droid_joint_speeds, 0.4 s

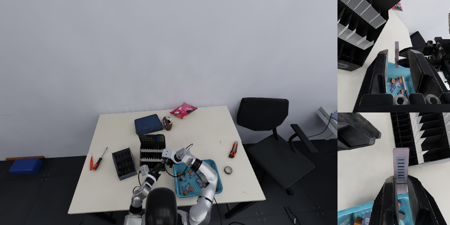R joints -89 -45 52 5 45 64 51, 320 -26 146, 12 56 -82, 97 -24 -3, 15. L joints -20 11 -5 -43 -90 35 55, 299 29 167, 85 -47 -23, -11 -59 80, 25. Camera -92 -32 1077, 67 -2 -75, -7 -100 -3

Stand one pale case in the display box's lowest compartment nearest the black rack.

[-0.01, -0.01, 0.01, 0.01, -0.01, -0.01, 0.01, 1.00, 0.00, 0.01, 0.00, 0.00, 0.00, 0.00, -0.02, 0.69]
